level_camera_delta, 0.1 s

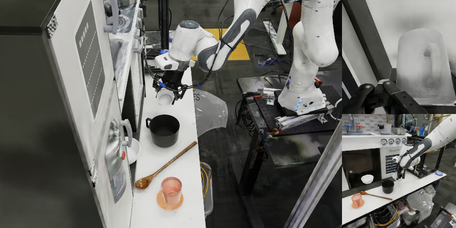R -26 925 1025, -27 96 -10, 91 22 -34, 68. Camera 1069, 0 70 71, 100 0 0

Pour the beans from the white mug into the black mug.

R521508516476506505459
